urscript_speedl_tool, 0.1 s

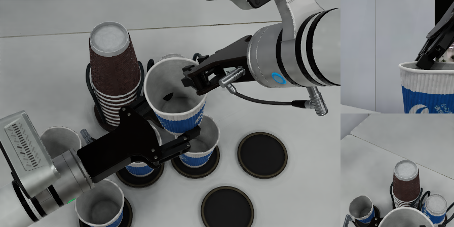R 35 449 301, -43 79 44, 77 7 63, 17. L 9 531 280, 84 0 54, 54 1 -84, 57. Camera 782, 0 88 47, 100 0 0

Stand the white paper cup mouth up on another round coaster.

speedl(in_tool([0.000, 0.000, 0.000, 0.03, -0.01, -0.06]), a=5) # right
rq_move(250) # right
speedl(in_tool([0.001, 0.004, 0.002, 0.00, 0.00, 0.00]), a=5) # left
rq_move(34) # left
